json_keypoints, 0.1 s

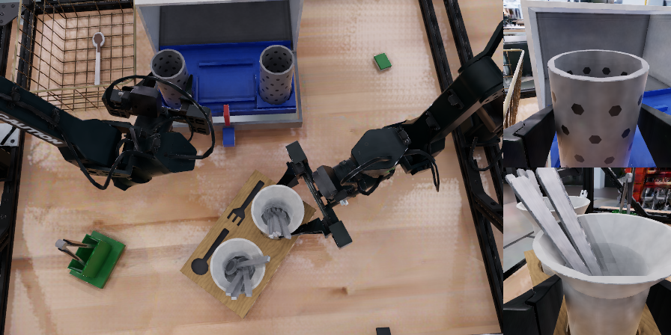R -157 -58 105, -35 92 -19, 93 36 1, 58. L 99 104 127, 95 -30 -11, -30 -95 1, 58. Camera -312 -15 791, 33 -1 -94, -7 -100 -1
{"right": {"points": [-114.3, -167.5, 127.9, -192.8, -71.5, 104.6, -120.3, -43.6, 105.2]}, "left": {"points": [-15.2, 139.6, 140.4, 87.1, 66.9, 127.7, 110.2, 141.3, 126.7]}}

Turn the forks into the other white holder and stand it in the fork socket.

{"right": {"points": [-114.4, -167.5, 128.0, -186.5, -69.1, 104.7, -126.6, -46.0, 105.1]}, "left": {"points": [-15.4, 140.8, 138.7, 89.1, 75.0, 125.7, 107.9, 135.8, 125.6]}}
